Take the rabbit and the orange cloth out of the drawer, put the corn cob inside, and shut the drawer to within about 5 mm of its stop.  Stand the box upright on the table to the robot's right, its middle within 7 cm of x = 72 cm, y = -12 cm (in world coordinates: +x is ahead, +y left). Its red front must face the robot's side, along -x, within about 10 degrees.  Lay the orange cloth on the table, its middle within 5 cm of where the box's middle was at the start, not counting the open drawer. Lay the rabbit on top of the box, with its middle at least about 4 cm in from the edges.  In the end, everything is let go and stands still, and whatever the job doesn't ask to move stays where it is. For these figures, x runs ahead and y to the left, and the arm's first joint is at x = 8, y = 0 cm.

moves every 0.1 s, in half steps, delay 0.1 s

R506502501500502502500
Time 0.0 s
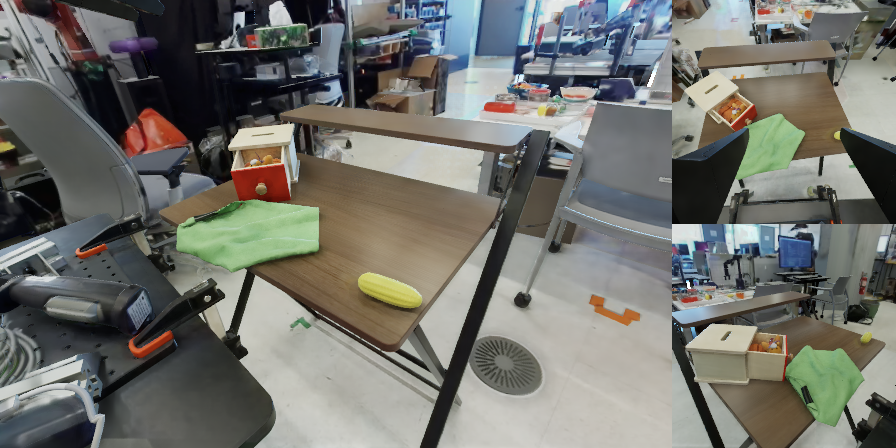C531 R449494359557564552568499427084

R522510502499510506500
R544520504499520512500
R566534504501530516500
R584548502500538520500
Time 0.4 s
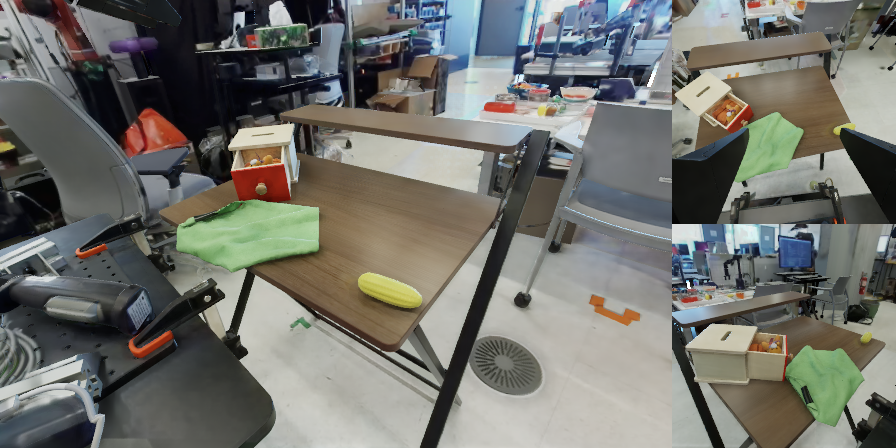C531 R455497360557568547562503421084

R599564497500546524500
R609576492498554524500
R614590484498558524500
R615606474498560522500
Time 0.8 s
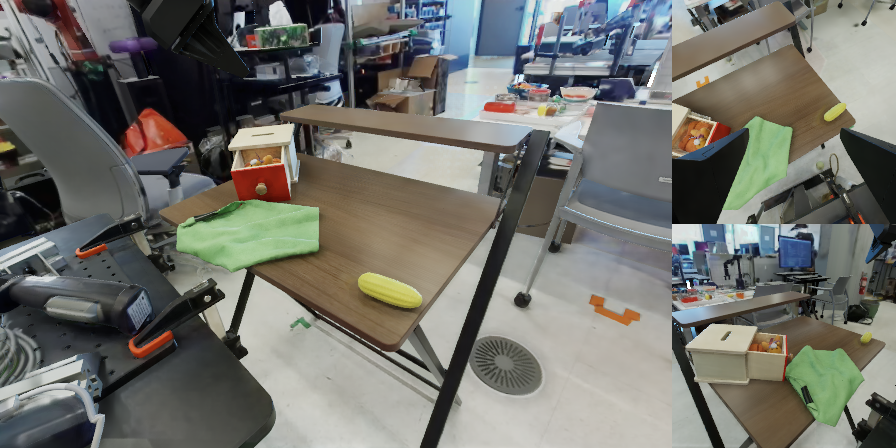C531 R477514359557579523526509404084

R610618464498562522500
R604626455496562520500
R595626448497560514500
R579628443497558512500
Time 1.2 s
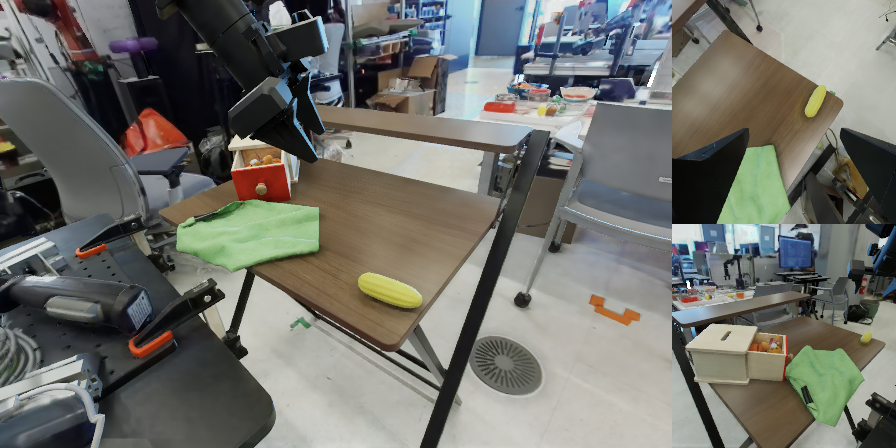C531 R495536352551586500488507401084

R564622441495552510500
R551608446495546508500
R536592453495536506500
R525566464496526502500
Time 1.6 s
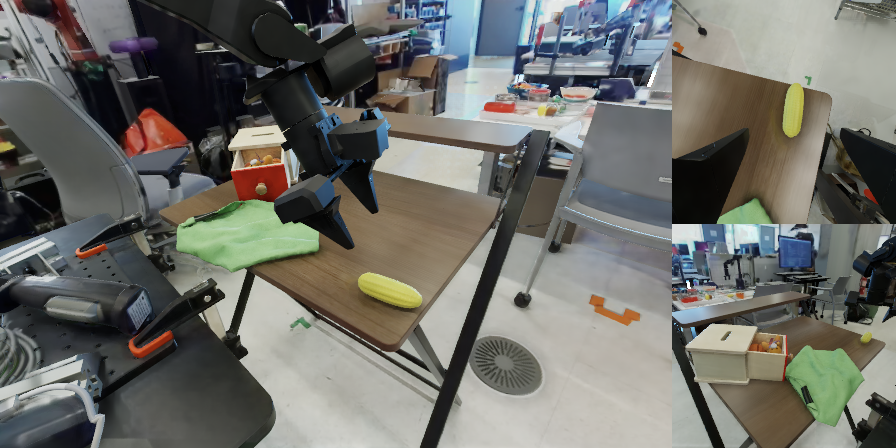C531 R507562340540589478452500412084

R514538477498516502500
R509512493500506500500
R502502498
hold
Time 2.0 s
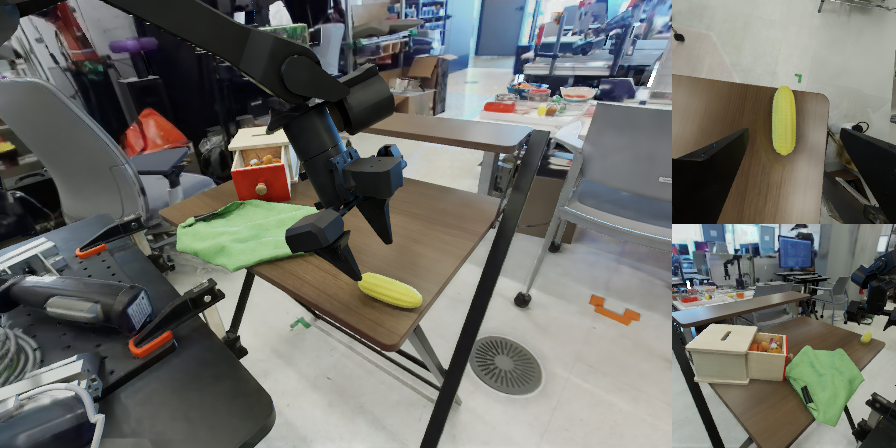C531 R509567337538589475446499416084

hold
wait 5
R506510501500500498490
R510522503500500500490
R510526501
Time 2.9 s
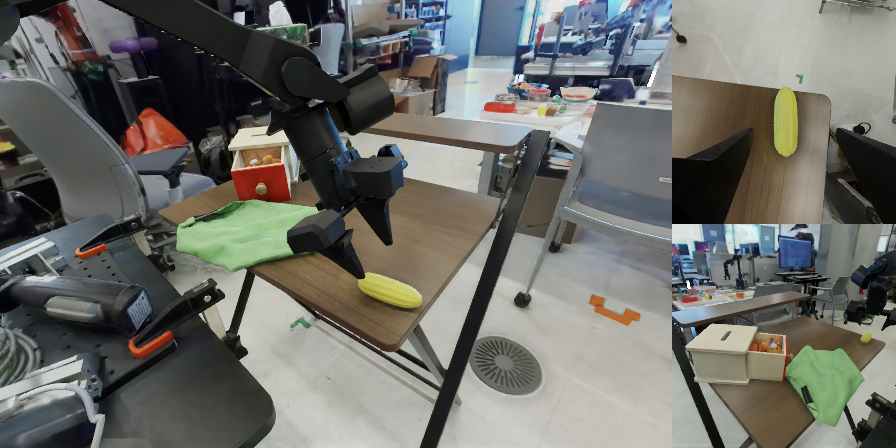C531 R510568337539589475446500416070

R508526501500500500486
R510526501500500500483
R512530499500500500494
R512530499498500500508
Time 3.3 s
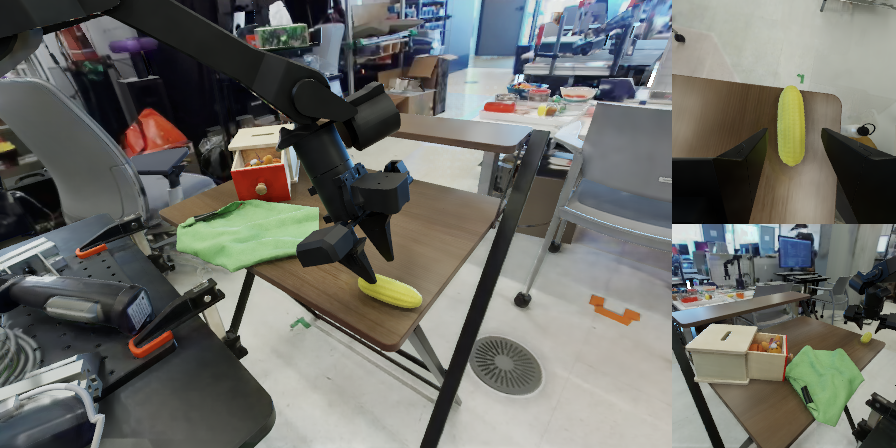C531 R511574337539589475446499416058

R510526499
R508526499500500500492
R511526493500500500492
R511522493
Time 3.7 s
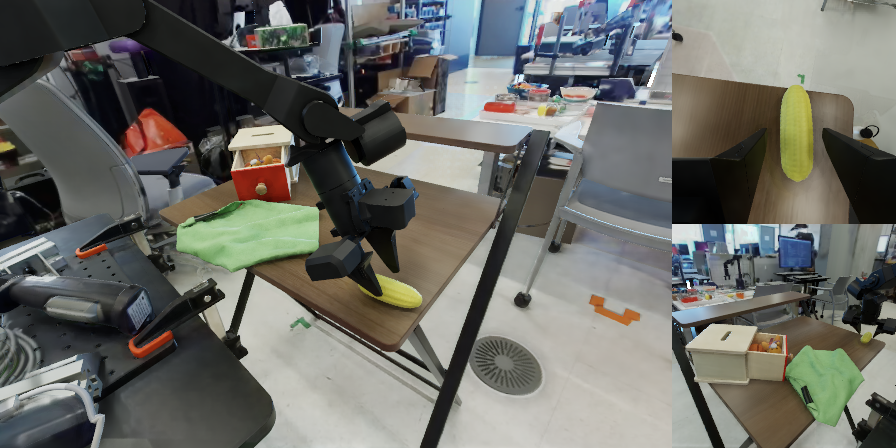C531 R514579337539588474446499416047

R506516497
R504510498
R502506500500500502471
R500502498500500502471
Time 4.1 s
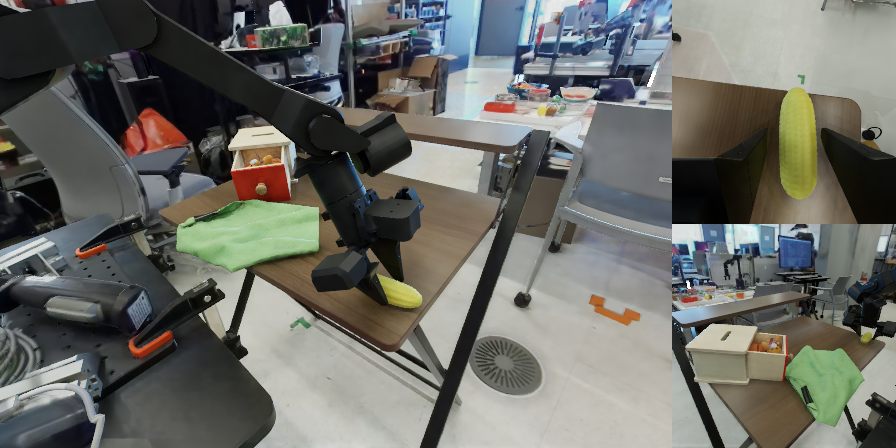C531 R515581336539588474446499416042

R498500500500500500484
R498502500500500500492
R500502500500500500492
R500500498500500500492
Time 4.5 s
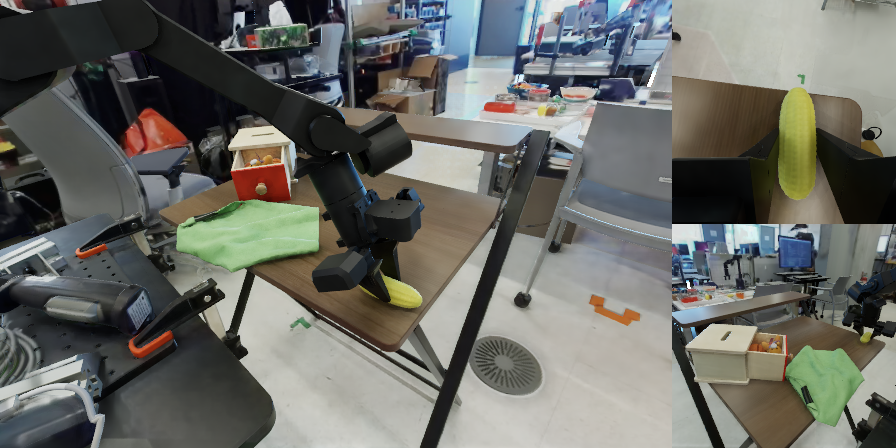C531 R515581336539588474446499416028

R498480502500498500490
R495460508500494500490
R485442531500490500490
R475434554502486500490
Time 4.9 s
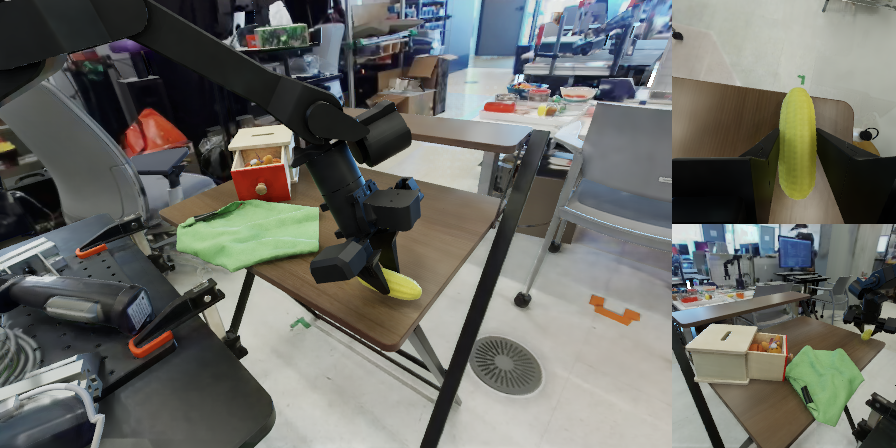C531 R514574338540588475449499414027

R473442556500488500490
R478452546500490500490
R488474525
R497488508
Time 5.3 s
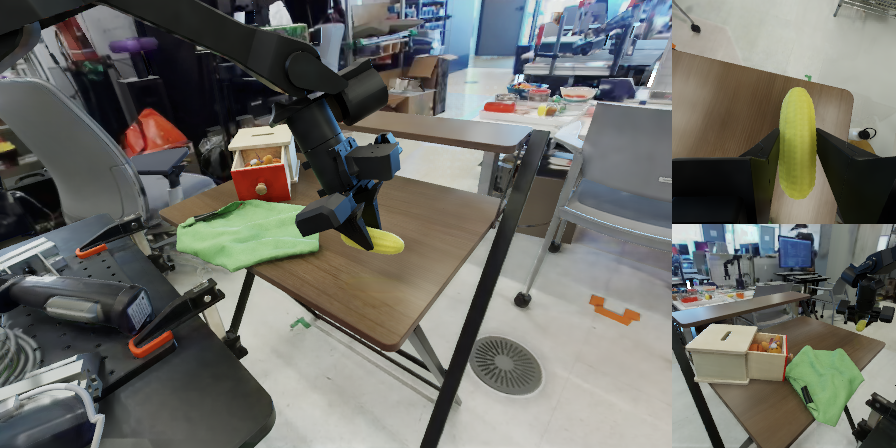C531 R509565348541589479456499410027

hold
hold
hold
hold
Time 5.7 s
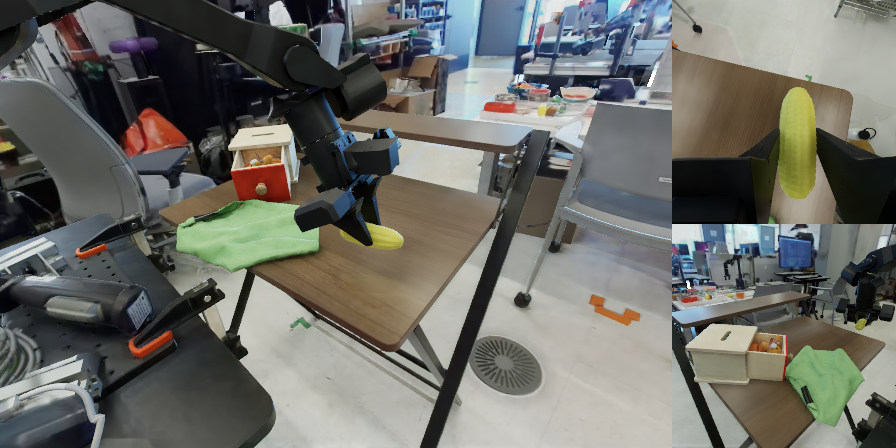C531 R509565347541589479456499410027

hold
R503502512500496500490
R510506543502482496490
R514512586505464492490
R515518624503446490490
R514518652503436486490
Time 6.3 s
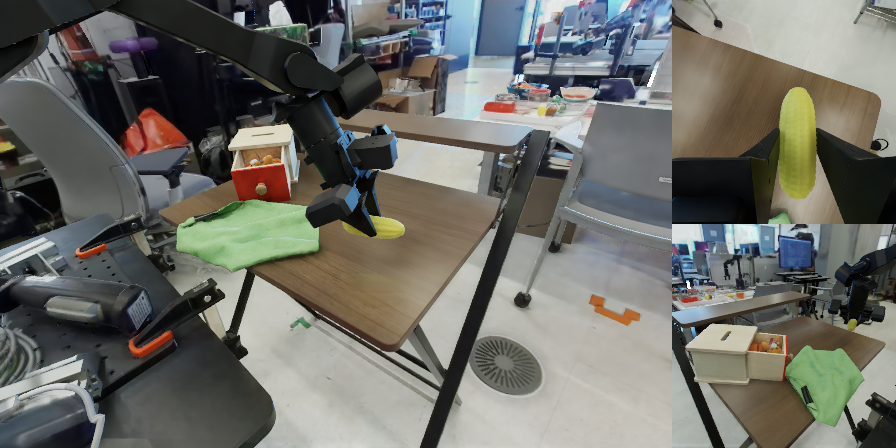C531 R512567362548587491476503403027

R504516673504428482490
R492514682502426478490
R480508677502426474490
R471504662501432472490
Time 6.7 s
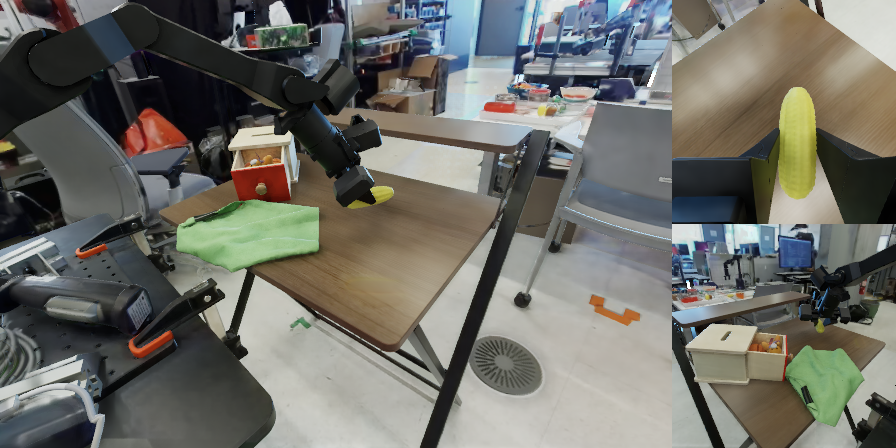C531 R511570397557580520528505404027

R466502637500442474490
R471500604502458478490
R480500564501474486490
R492500525500490496490
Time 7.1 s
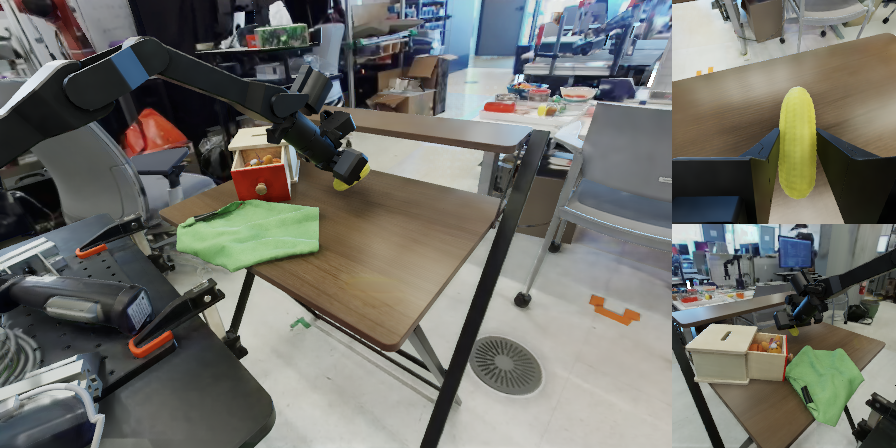C531 R505571419558571540558500418027

hold
hold
hold
R500504500
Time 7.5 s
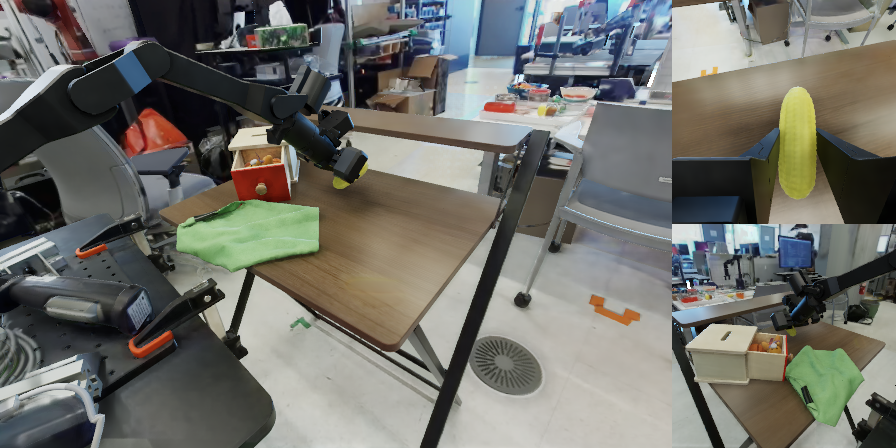C531 R505571419557571541558500418027

hold
hold
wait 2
R500512500
R500524500
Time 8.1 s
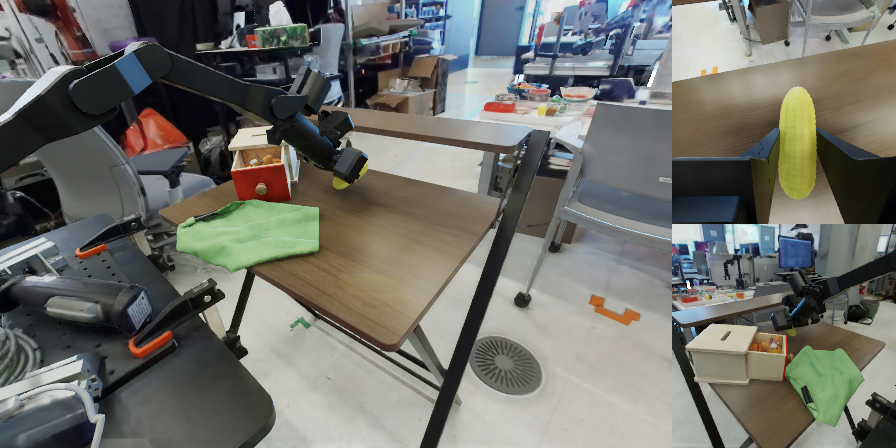C531 R505572419557571541558500418027

R500528500
R498530502
R500520500
R500512500
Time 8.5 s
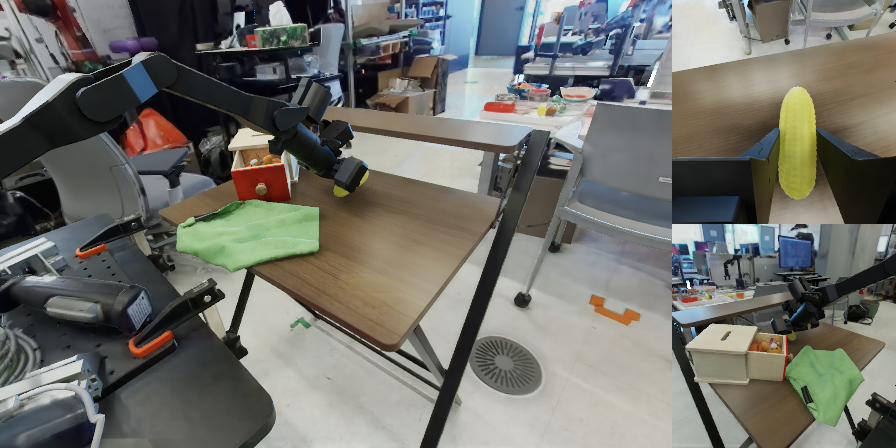C531 R505577419557571541558500418027

R500506500500498500519
R500502500500500500519
R498502500500500500514
hold
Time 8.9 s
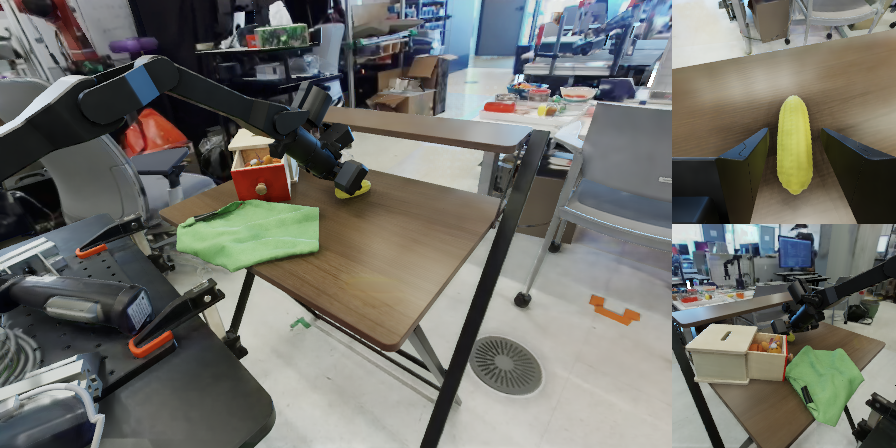C531 R505578419557571541558500418047

hold
hold
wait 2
R498480498
R494460497
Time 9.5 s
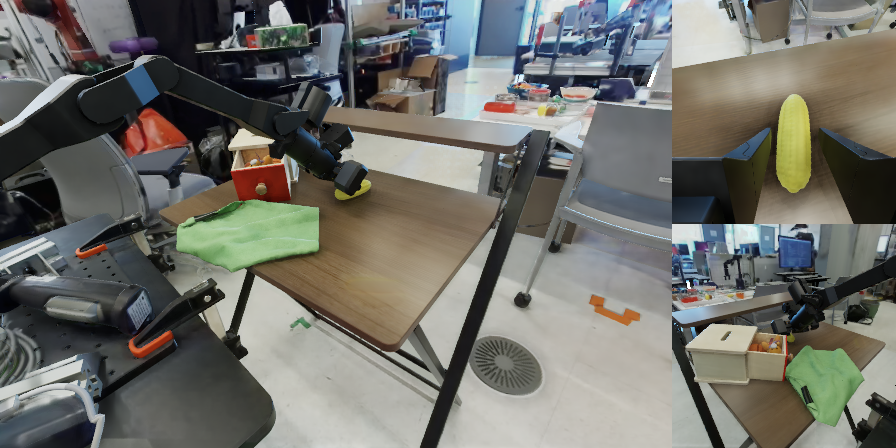C531 R505577419557571541558500418044

R493432491500496500500
R491414487498490500500
R494406481498486502493
R496402482498482502493
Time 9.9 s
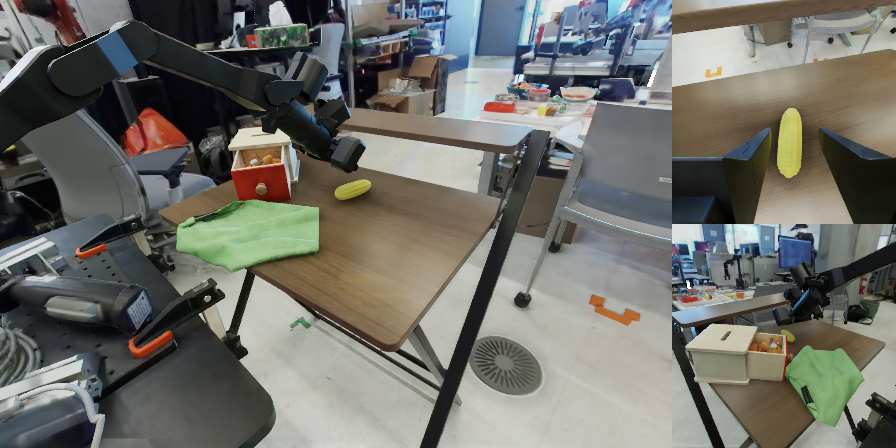C531 R504563417556571543561500421042

R495420484498484502493
R497434488500488500500
R499466494
R500490498
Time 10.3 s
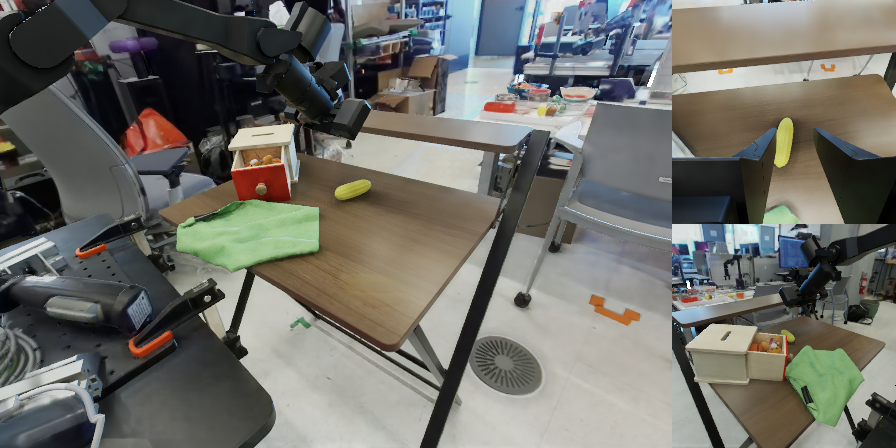C531 R504547414551572548568500427033

hold
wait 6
R483502509498492502500
R439506533494472501500
R380508559490448503500
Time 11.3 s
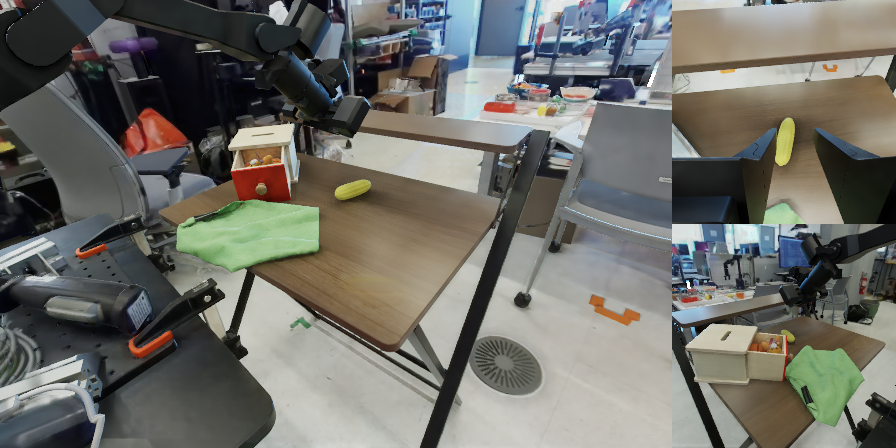C531 R499548416546573550573500432033

R329510573490428503500
R297506568492416503500
R289508551494414501500
R302504530496420502500
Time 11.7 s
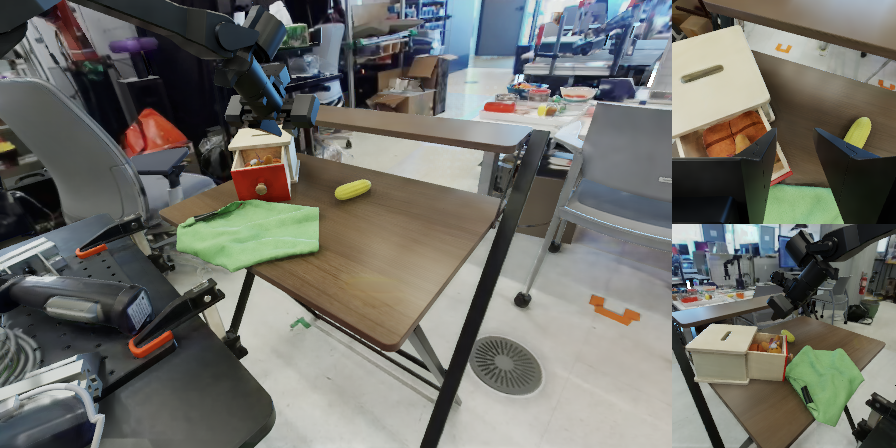C531 R462549429513577562598500480033

R340500514500436502500
R401500503502460500500
R460498500502484500500
R492498499
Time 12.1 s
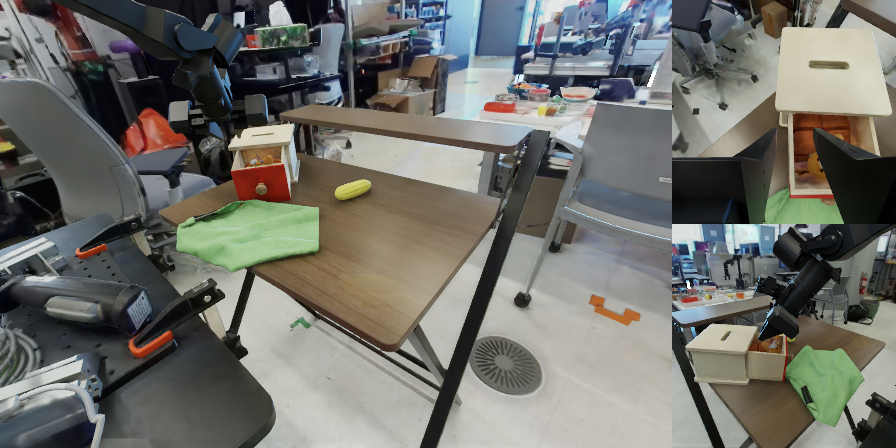C531 R439549431492577563599500512033

hold
hold
hold
hold
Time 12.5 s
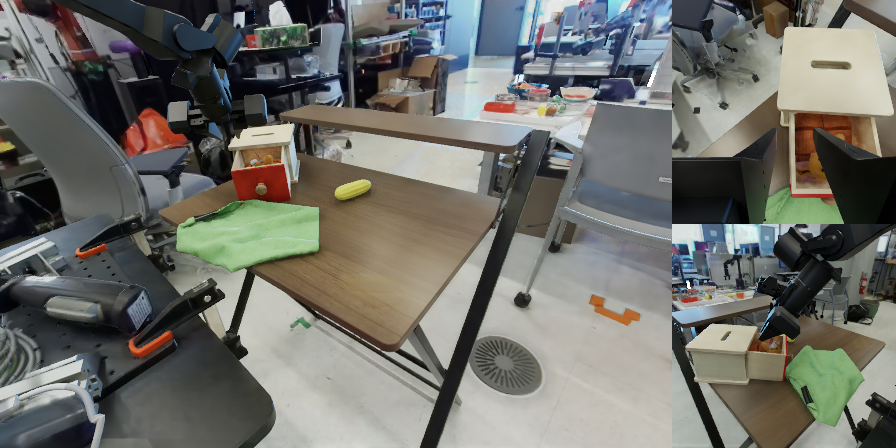C531 R440549431492577563599501512033

hold
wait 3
R497510506
R499520510
R497528514
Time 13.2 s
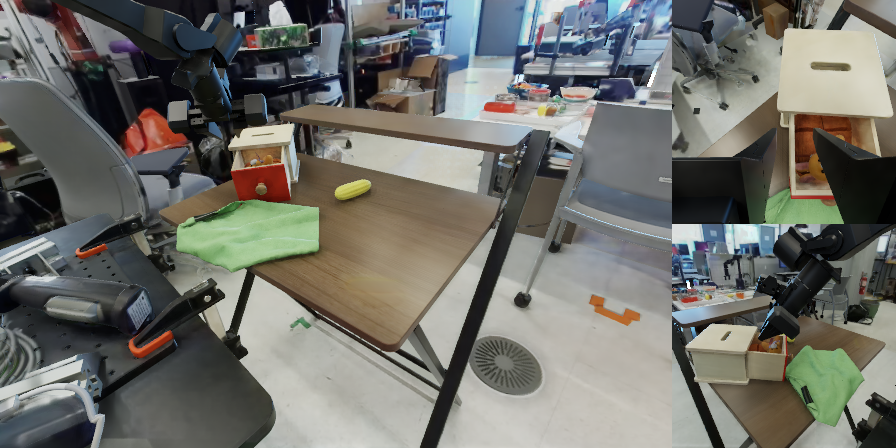C531 R439550432492577564599501512033

R499528514
R501528514500502500491
R497530512498500500491
R499530512
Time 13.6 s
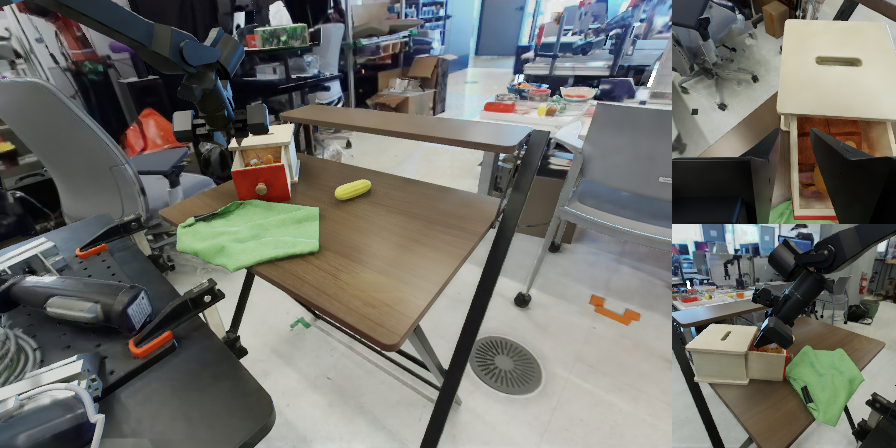C531 R439556434492577564599501511020

R499530512
R499532512
R501530512
R499528512
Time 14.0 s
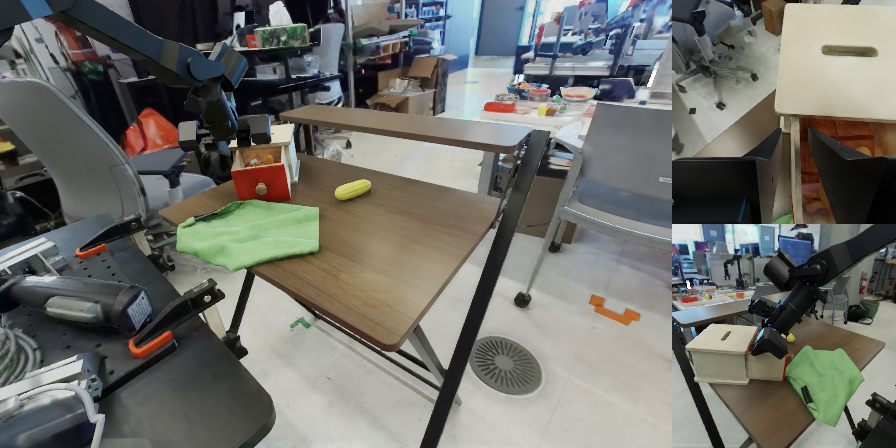C531 R439561436492577563599501512024

R497520508
R499520506
R501524508
R499530510
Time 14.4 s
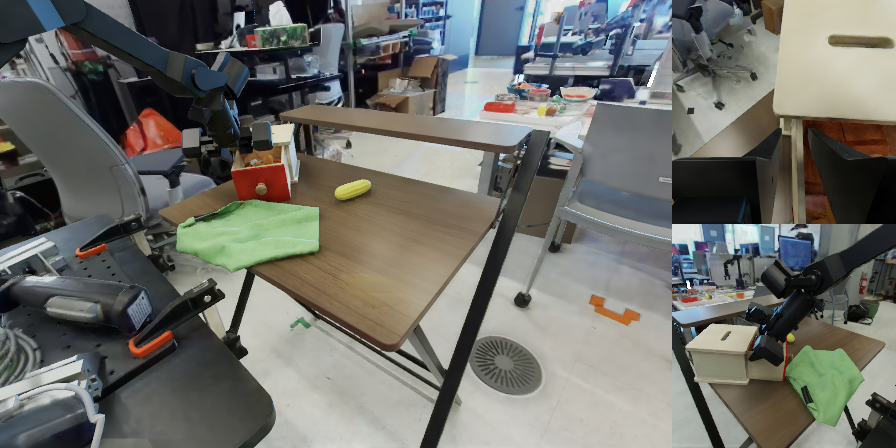C531 R439566438492577563599501512024

R499532510
R501518506
R502512502
R500506504
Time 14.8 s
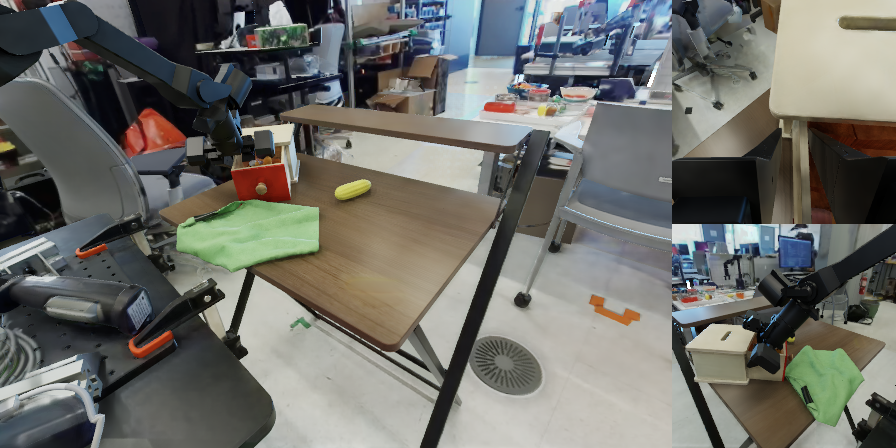C531 R439569439492577563599501512024

R500506502500502500476
R498504502502500500476
R500508498500500500491
R500504498
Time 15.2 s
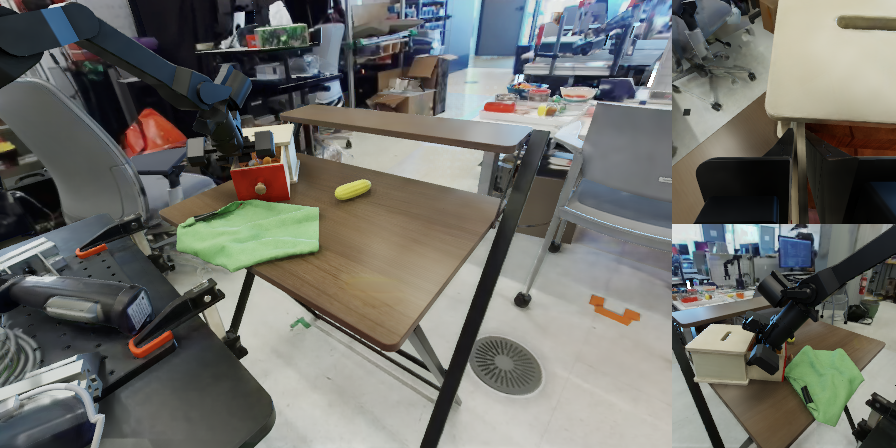C531 R439570440493577564599500511004

R498504498
hold
R499492494504500500497
R501482486506500501497
R505466486510500501497
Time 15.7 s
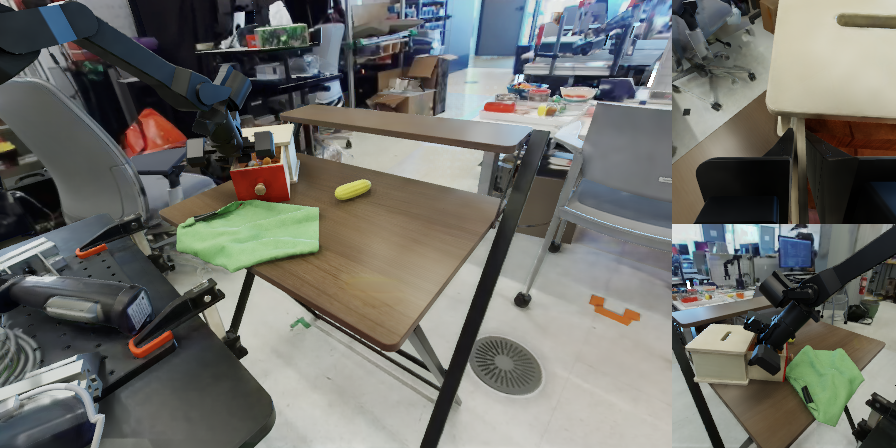C531 R439570438493576564599500511004

R509450493512502499497
R516438499512502497497
R520430506511502493497
R523426508511502493497
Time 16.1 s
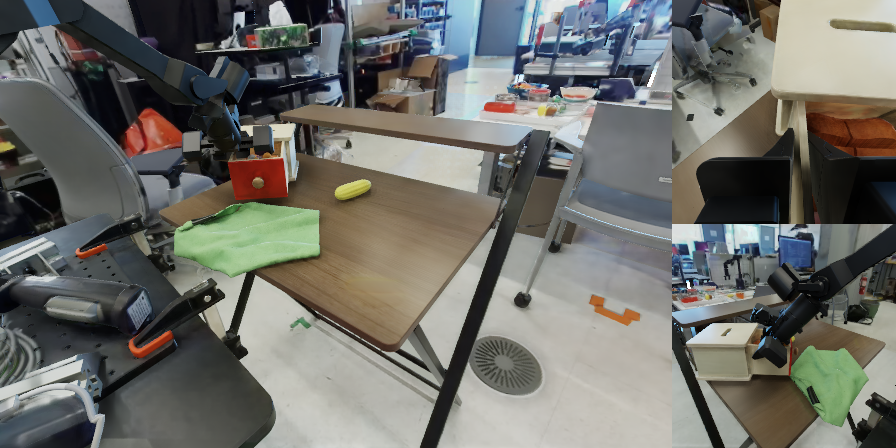C531 R441563436493573568600501509004

R523430508511502493497
R514454505509500495497
R505474507506500497497
R504482504
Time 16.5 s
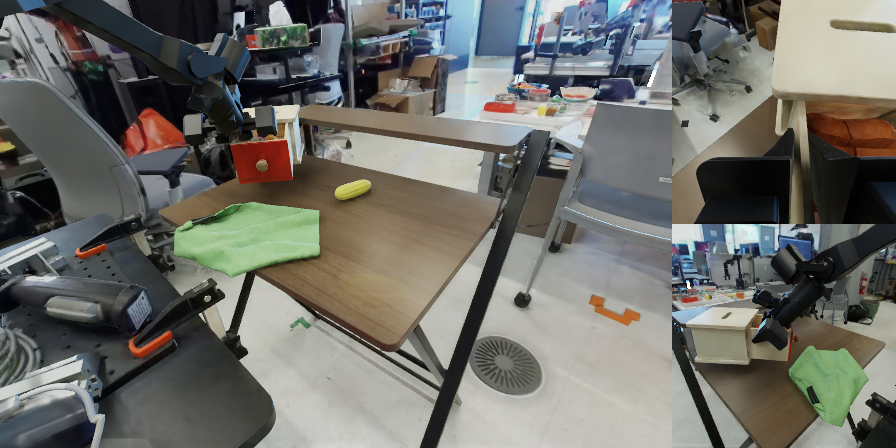C531 R444556437495571570600498508004

R501484506
R501484506
R501482506
R502488502
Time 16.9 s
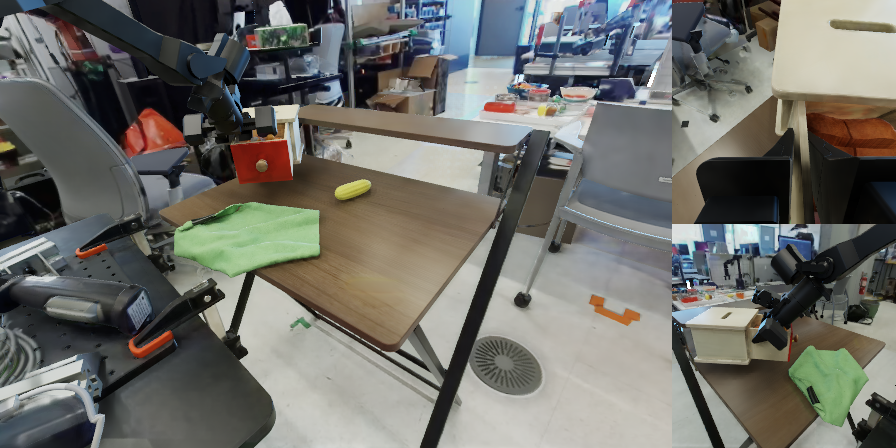C531 R444555437496571571600498508004

R502490502
hold
hold
hold
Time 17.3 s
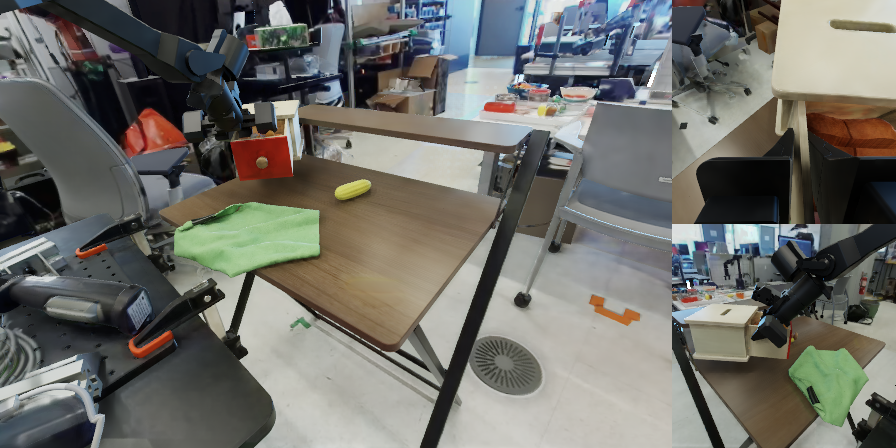C531 R444554437496570571600497508004

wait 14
R523498488500506500497
R579504451498524500497
R648510397498550500497
R699512341498572500497
R707514298500582500497
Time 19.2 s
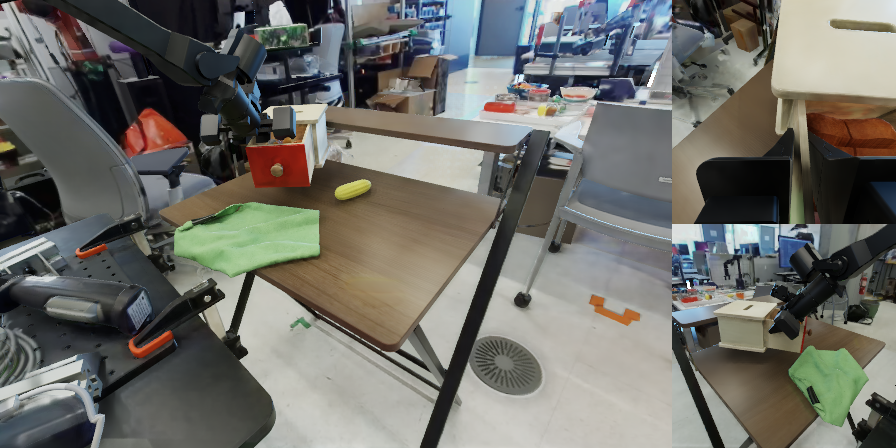C531 R463555424512571570599497486004

R685514274500584502497
R645512278502576500497
R599508312502562500497
R553506380500538500497
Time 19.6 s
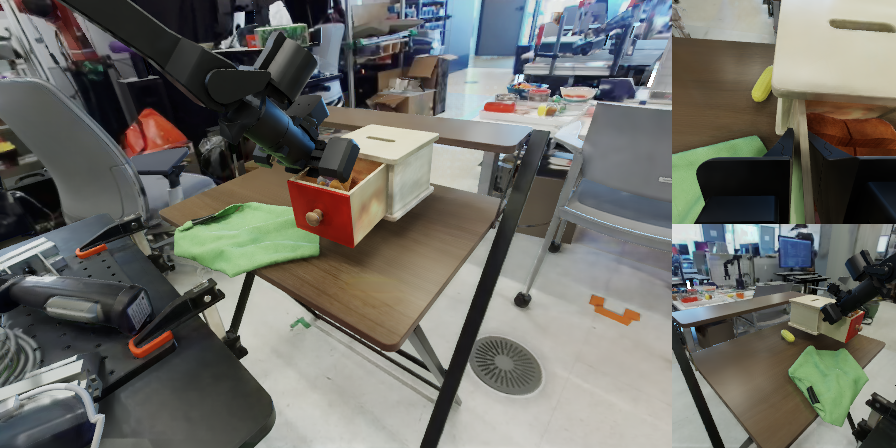C531 R499557377550571551574497432004

R518502453500516500497
R503498494
R498500504
hold
